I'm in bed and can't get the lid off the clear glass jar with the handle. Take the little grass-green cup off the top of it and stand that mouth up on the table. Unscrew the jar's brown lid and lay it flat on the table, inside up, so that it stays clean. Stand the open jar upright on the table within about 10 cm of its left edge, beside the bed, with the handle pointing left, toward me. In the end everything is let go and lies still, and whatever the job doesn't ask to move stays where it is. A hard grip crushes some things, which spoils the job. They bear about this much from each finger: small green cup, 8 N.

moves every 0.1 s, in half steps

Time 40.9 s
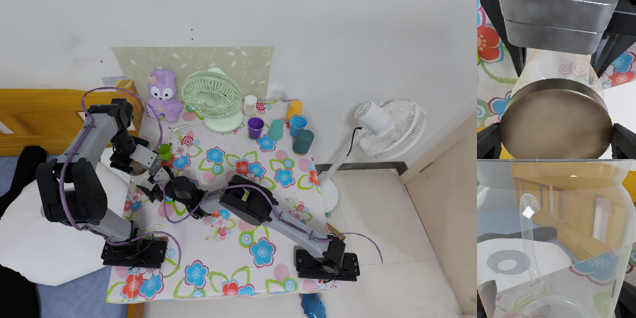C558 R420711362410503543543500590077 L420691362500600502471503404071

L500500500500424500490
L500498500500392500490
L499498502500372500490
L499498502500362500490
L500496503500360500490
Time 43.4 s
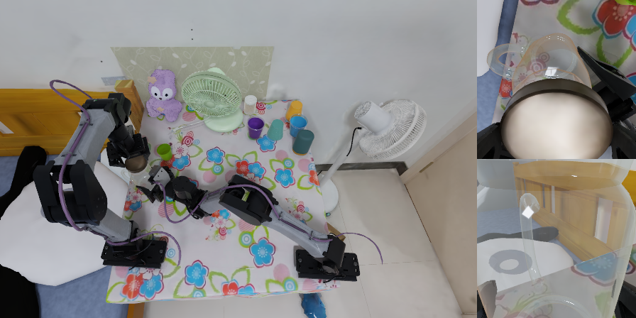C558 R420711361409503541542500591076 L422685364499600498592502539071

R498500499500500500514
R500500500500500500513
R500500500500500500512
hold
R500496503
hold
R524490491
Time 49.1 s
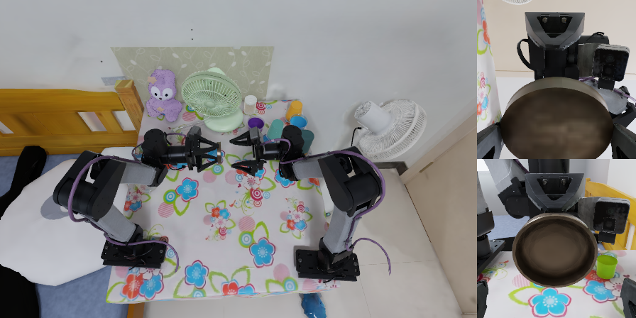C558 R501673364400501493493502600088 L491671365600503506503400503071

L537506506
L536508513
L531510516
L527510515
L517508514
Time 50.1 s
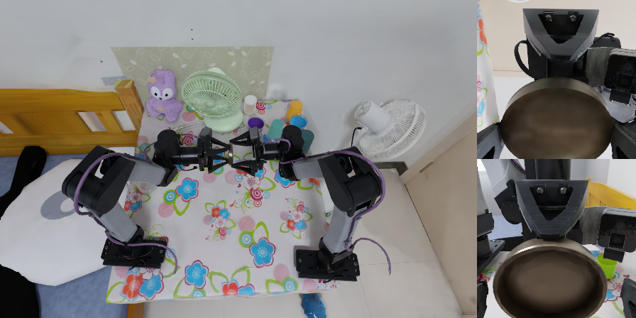C558 R501673364400501493493502600088 L499672365600504506504400504071

L512504511
L508504509
L506504508
L506504508
L506504508
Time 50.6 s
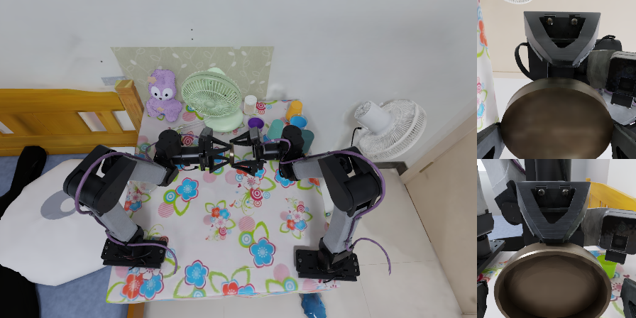C558 R501673364400501493493502600088 L500673366600504507504400504071

L505502507
L503498503
L502496501
hold
hold
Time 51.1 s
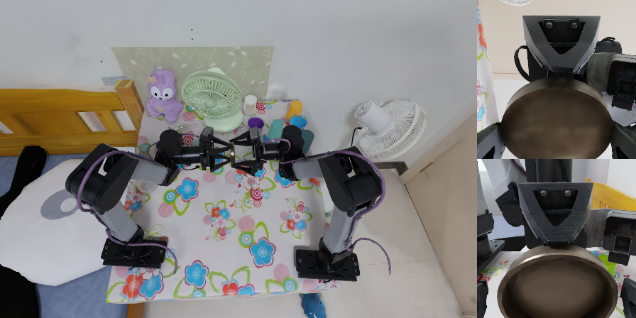C558 R501673364400501493493502600088 L501673366600504507503400503071

hold
R500500500500500500460
R500500500500500500460
R500500497500500500460
R501500498500500500460
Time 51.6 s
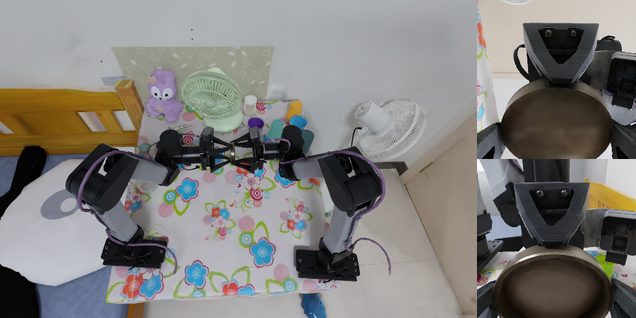C558 R501673364400501494494502600071 L501673366600503507503400503071

R501500498500500500460
hold
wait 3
L499502502500500500519
L499502502500500500519
L500502500500500500517
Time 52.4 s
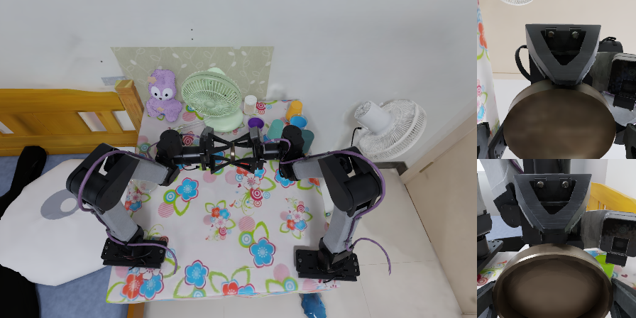C558 R501673364400501494494502600071 L501673366600504507503400504088

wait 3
L477498496
L454498495
R523506501501502493490 L422492493508496507500
R544508504502504486490 L400486484515492513500
R554520508500514463490 L408472478526490525500
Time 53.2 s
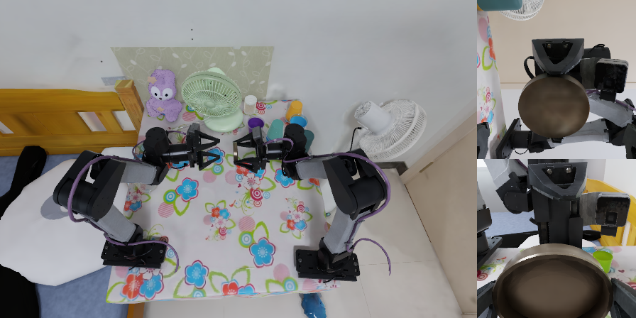C558 R504672365400505496496501600071 L488670369599505515506400497088

R550536509499520443490 L425478477528488535500
R540554509492524427490 L439496479524486545500
R542576510488530413490 L442504487520484550500
R550592506481534404490 L437510493516480554500
R557594499477534398490 L433512492517478557500
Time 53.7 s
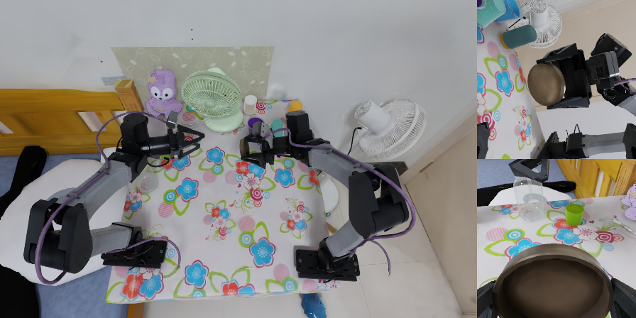C558 R511676370410541513514498599071 L476660369592522531531408474088

R560590492473532400490 L431510488514480560500
R563586491471532403490 L428506485513482562500
R566586494468532406490 L431504485511486560500
R566592497467532407490 L431504482507488559500
R569610497463532409490 L450514478500494543500
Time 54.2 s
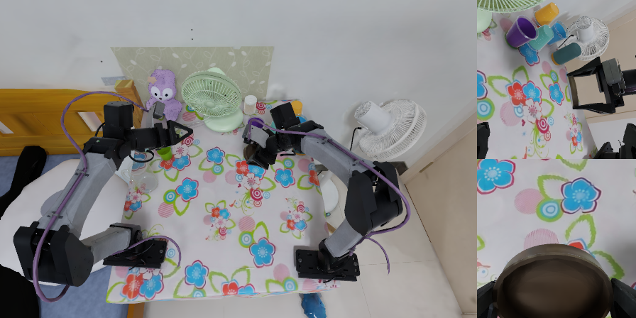C558 R517685371442579520529498596071 L466655371577543546560427468088

R573620492460534409490 L470520477495498527500
R576630492457534412490 L485526474493500515500
R575636493457532415490 L493518478493500508500
R563630491466524433490 L495508482495500503500
R550620488475518449490 L497506482
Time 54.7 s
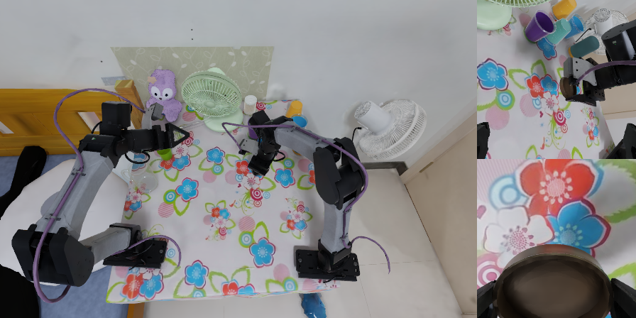C558 R527712373491600504546501589071 L462657369571552547569434469088

R534588485485510468490 L499504486
R520568486492506482490 L499502492
R512556486494504489490 L501502496
R508552488494502492490
R505542488494500492490
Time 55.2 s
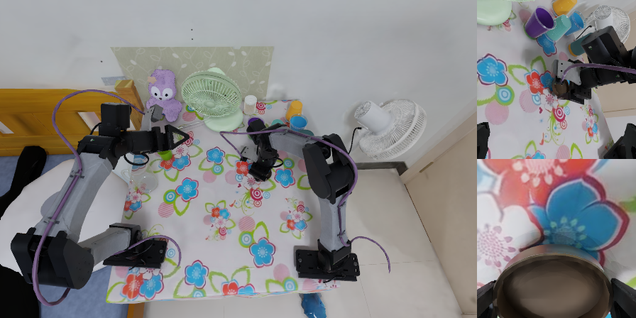C558 R529721373498600502549499587071 L462657368571553546569434470088

R506532487491500492490
R506524484491500492490
R507522482491500492490
R507520482491500492490
R507520482491500492490
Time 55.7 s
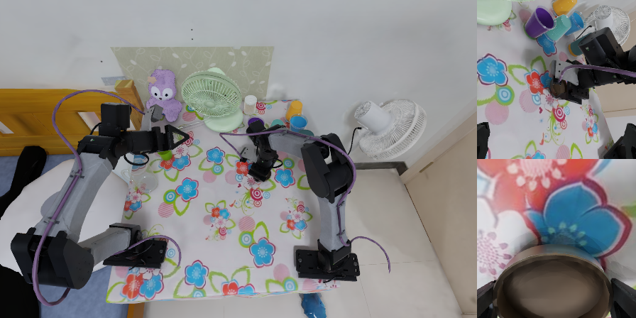C558 R529723373499600502549498587071 L462657368571553546569434470088

R507518482491500492490
R507512485492500493490
R506504490495500496490
R504498495
R503498497
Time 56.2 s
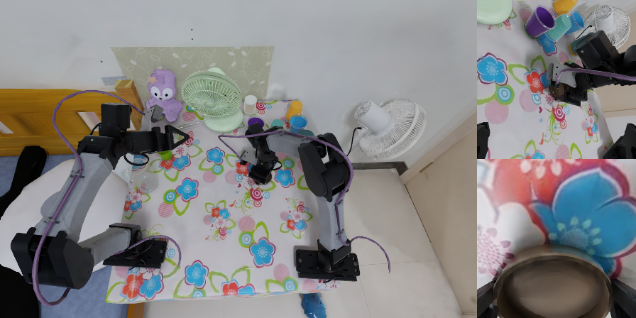C558 R530725372502600499549500587071 L462657368571553546569434471088

hold
R501498498500500500519
R500498500500500500519
R500498500500500500517
hold
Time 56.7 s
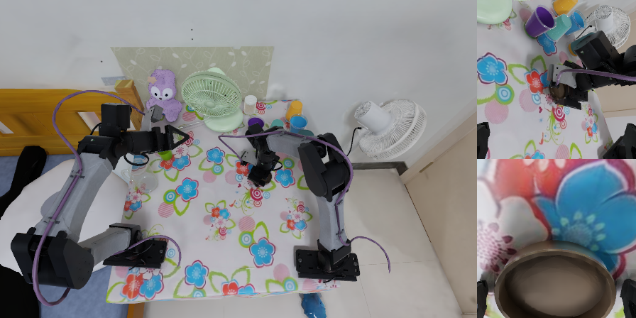C558 R531725371503600498549500587088 L462657368571553546569434471088

R497498503
R496498505
R497476503
R497452503
R502410494508500512500
R506374487514500523500
R510366479519500530500
